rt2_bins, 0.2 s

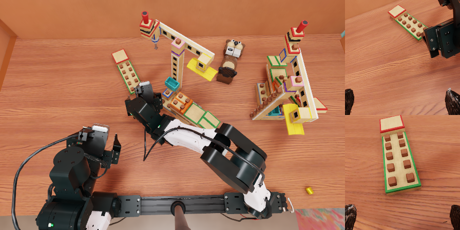R 397 149 88, 80 32 -50, 28 -95 -14, 83. L 208 245 224, 84 2 -55, -15 -95 -27, 89. Camera 60 34 796, 34 -1 -94, -3 -100 0

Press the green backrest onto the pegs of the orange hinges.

0 137 133 117 118 125 137 33 132 128 128 114 126 136 15
